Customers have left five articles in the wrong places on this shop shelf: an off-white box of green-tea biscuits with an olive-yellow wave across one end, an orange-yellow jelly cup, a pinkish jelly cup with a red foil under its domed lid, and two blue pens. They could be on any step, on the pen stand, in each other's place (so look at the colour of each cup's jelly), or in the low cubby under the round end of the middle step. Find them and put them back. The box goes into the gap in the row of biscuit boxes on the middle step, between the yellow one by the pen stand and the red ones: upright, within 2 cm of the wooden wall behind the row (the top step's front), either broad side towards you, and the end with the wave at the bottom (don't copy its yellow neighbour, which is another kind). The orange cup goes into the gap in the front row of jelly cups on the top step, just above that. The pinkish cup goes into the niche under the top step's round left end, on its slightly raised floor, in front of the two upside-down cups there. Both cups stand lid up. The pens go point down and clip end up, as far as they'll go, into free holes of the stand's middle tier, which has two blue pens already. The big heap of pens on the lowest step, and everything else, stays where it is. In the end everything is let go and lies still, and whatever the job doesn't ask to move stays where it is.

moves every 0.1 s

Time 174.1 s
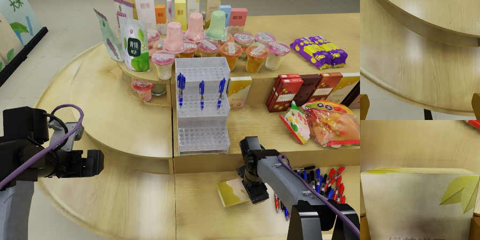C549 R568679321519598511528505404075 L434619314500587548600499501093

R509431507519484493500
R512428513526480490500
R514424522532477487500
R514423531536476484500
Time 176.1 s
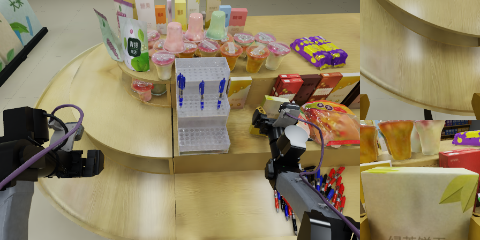C549 R584624367514495599599509487075 L434620314500588548600499501093

R492452531528492483500
R492452529525493486500
R494450523523496488500
R496451518520498490500
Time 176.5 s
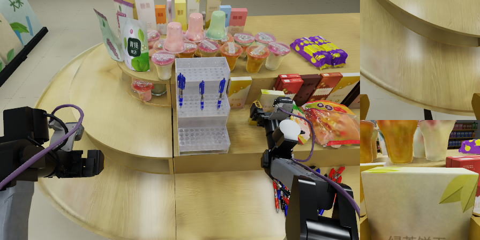C549 R585626380510486598599503490075 L434620314500588548600499501093

R495451510519498491500
R493451505518498492500
R492453500517497492500
R491454498516497492500
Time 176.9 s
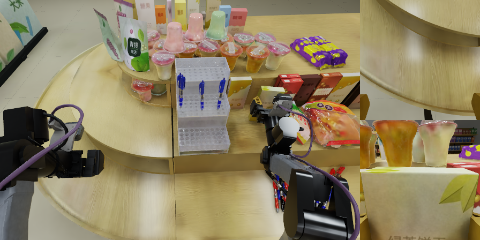C549 R586625383510483598599502490075 L434620314500588548600499501093

R492469499510497494500
R492483500505497495500
R492483500505497495500
R491483500505497495500
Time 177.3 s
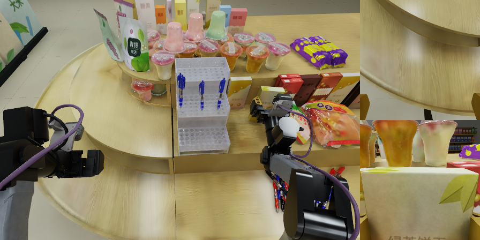C549 R586626383510483598599502490075 L434620314500588548600499501093

R491481500506497494500
R492479499507497494500
R492479499507497494500
R492479499507497494500
R491479499507497494500
R491479499507497494500
R491479499507497494500
R492479499507497495500
R492479499507497495500
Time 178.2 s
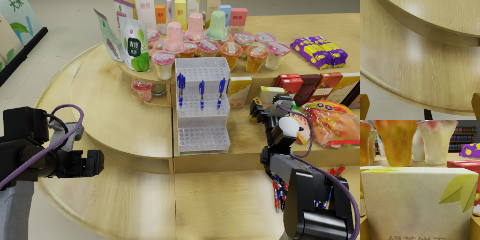C549 R586626383510484598599501490075 L434620314500588548600499501093

R493479499507497495500
R494479499507498495500
R500500500500500500500
hold
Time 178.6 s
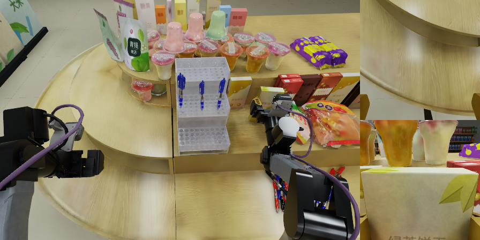C549 R586626383510485598599501490075 L434620314500588548600499501093

hold
R498496500
R498495500
R497495500
R498496500
R500499500500500500500
R500500500
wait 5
R494492506502497497500
R487484511505495494500
R487487519503494494500
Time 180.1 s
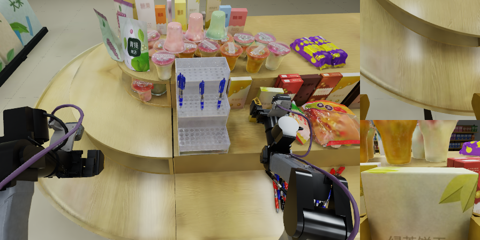C549 R586627384510485598599500490075 L434620314500588548600499501093

R489490524501495495500
R491490525502497496500
R494490526502499497500
R495488522505499497500
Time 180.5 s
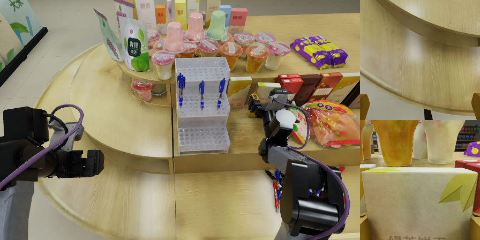C549 R586627392509485598600499491075 L434620314500588548600499501093

R495487517507499497500
R495491512507499497500
R494494509506499497500
R494497508504499497500
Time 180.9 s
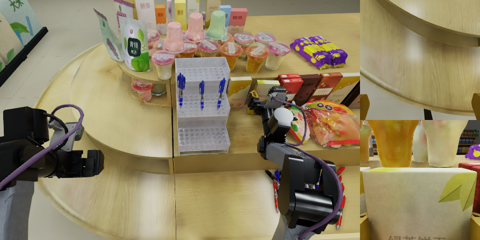C549 R586627395509482598600499491075 L434620314500588548600499501093

R494499507503499497500
R494499507502499497500
R494499506502499497500
R495500503500499498500
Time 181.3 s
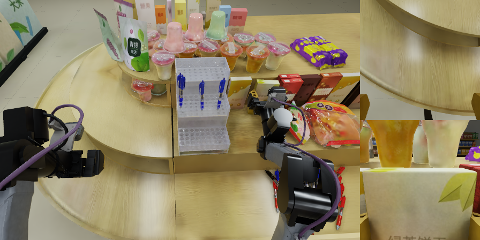C549 R586627395509480598600499491075 L434620314500588548600499501093

R496500501498498500500
R496501501
R496501501
R496501501
R496501501
R496501501
R496501501
R497501501
R497500501
R497501501
R497501501
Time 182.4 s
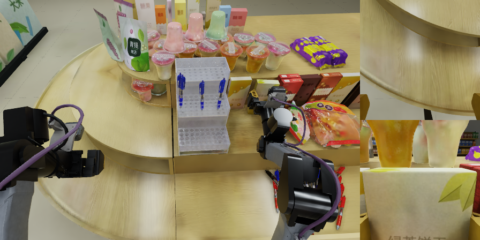C549 R586627395509481598600499491075 L434620314500588548600499501093

R497501500
R497501500
R497501500
R497501500
R497501500
R497501500
R497500500
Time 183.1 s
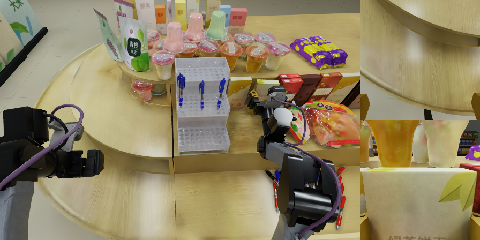C549 R586627395509481598600499491075 L434620314500588548600499501093

R497501500
R497501500
R497500501
R497500501
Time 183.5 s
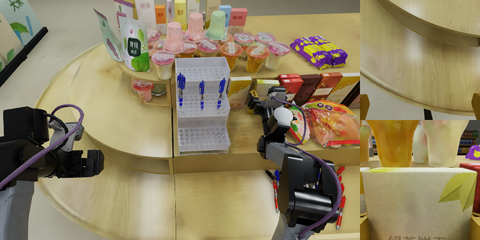C549 R586627395509482598600499491075 L434620314500588548600499501093

R498495500502500499515
R499488499504500499515
R499483496506499498510
R499472492510499498500
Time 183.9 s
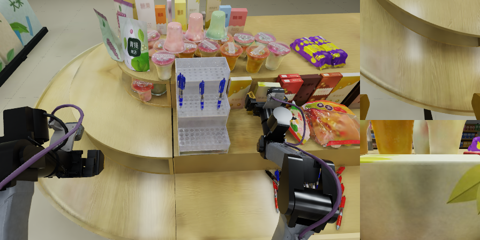C549 R586630396508486599600499492089 L434620314500588548600499501093

R499468485512499498500
R499467478513499498500
R501478473508501498500
R503486473504502497500
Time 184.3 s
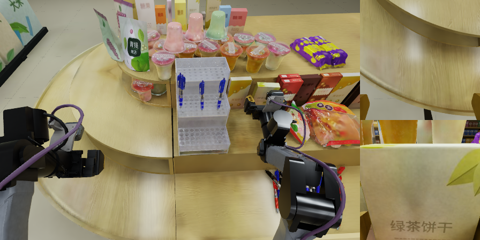C549 R585632392507490599600499493089 L434620314500588548600499501093

R505497477497504498494
R507508481491506499494
R508509487485507499488
R507508490482507499488
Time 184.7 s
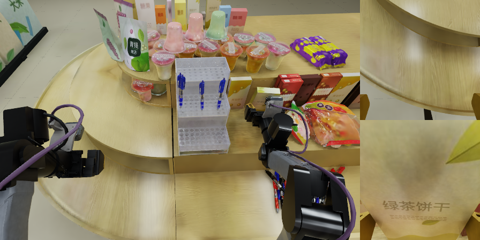C549 R584638387507503600600500493080 L434620314500588548600499501093

R509519494479508500488
R511538499475508500488
R511543504478508501488
R510546506479507501494
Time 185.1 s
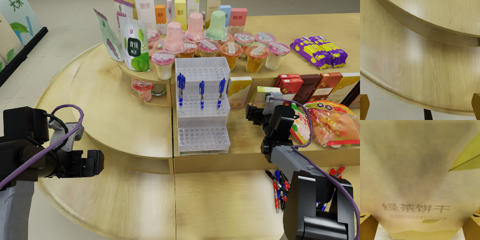C549 R584638387509517598600500491075 L434620314500588548600499501093

R510549510482507502494
R509552515485507502494
R508552516486506502504
R507553516487506502500
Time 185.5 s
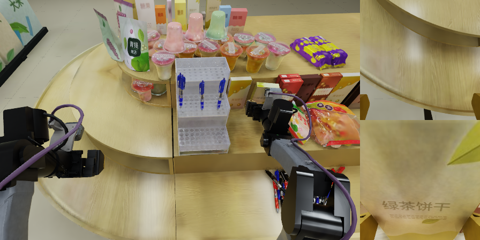C549 R585638391511521597599500489075 L434620314500588548600499501093

R506553515486505501500
R505553514486505501500
R504553514486504501500
R503554514486504501500
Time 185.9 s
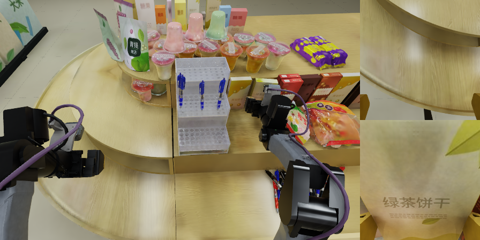C549 R585638395512521597599501487075 L434620314500588548600499501093

R503554515487504501500
R502554515487504501500
R502539510490503501500
R501525506492503501500
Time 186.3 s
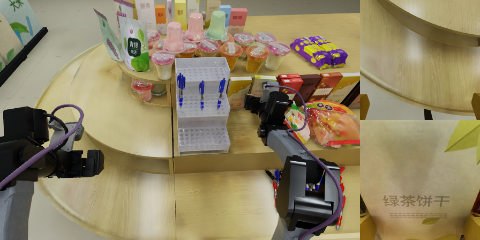C549 R585637399513521597599501487075 L434620314500588548600499501093

R501527496493502500500
R500528489494502500500
R500532477491502500500
R500534466487502501500
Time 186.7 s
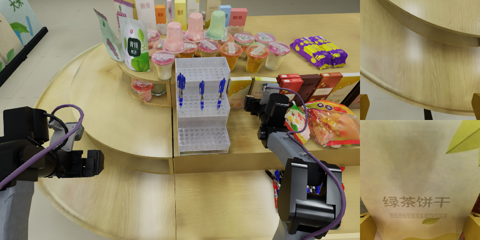C549 R585638396513522597599501487075 L434620314500588548600499501093

R499529463486502501500
R499525463486502501500
R500514462488502501500
R500503460489502501500
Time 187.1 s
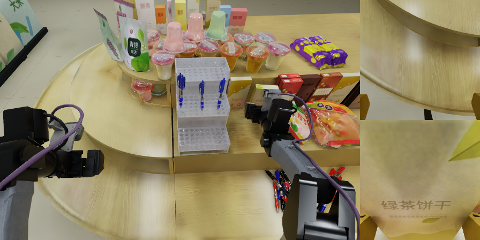C549 R583638385512530595599501487075 L434620314500588548600499501093

R500485462493502500500
R501467466498502499500
R502454473504502499500
R503442479510502498500
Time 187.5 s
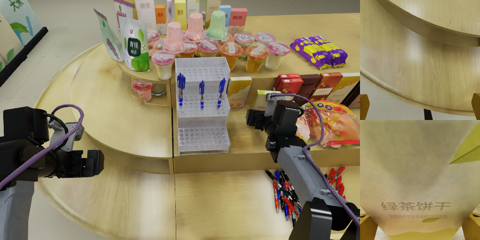C549 R581635373512541591599501487075 L434620314500588548600499501093

R504442486512502497514
R504445492513502497500
R505449497514502497500
R506453500514502497493
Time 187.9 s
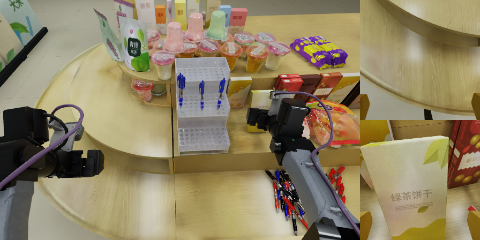C549 R580628369512540591599501487086 L434620314500588548600499501093

R506459502513502497494
R506461504513502497495
R506474506510502498500
R506486507508502498500
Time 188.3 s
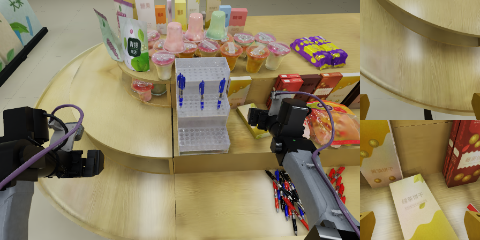C549 R580628368512541591599501487081 L434620314500588548600499501093

R506485507508502498500
R506485507508502498500
R507485507508502498500
R507484507509502498500
R506484508509502498500
R506484508509502498500
R506484508509502498500
R507484508509502498500
R506484508509502498500
R506484508509502498500
R506484508509502498500
R507484507509502498500
R507484507509502498500
R506484508509502498500
R505483508509502498500
R505483508509502498500
R501486499507494496500
R497489491505487495500
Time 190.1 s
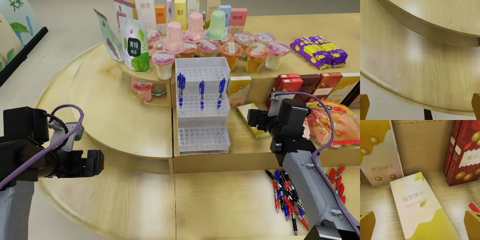C549 R580630367509542590599501489081 L434620314500588548600499501093

R504496479502481493507
R512497469502478492507
R518501464503477492510
R517507464503476492506
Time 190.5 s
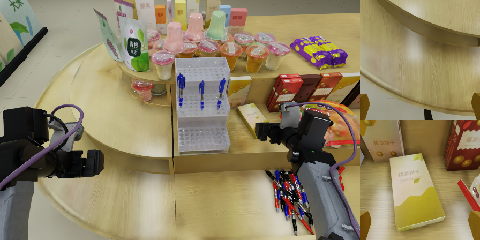C549 R586634357496547588600498505091 L434620314500588548600499501093

R515513476504478493500
R514517487505481494500
R504516502506483495500
R498518514506486496500
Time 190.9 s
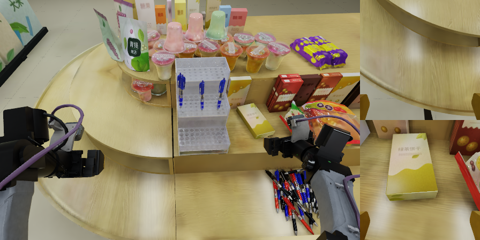C549 R590642351484549586598497520092 L434620314500588548600499501093

R495511521507490497500
R498500524509495497500
R499491522510497496500
R498487520511497495500
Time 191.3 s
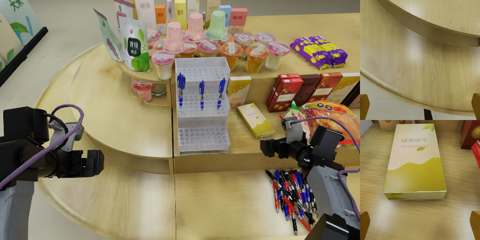C549 R589647354479550584597498525092 L434620314500588548600499501093

R501487517510498496500
R503487515509499496500
R504488513508499497500
R503488513508499497500
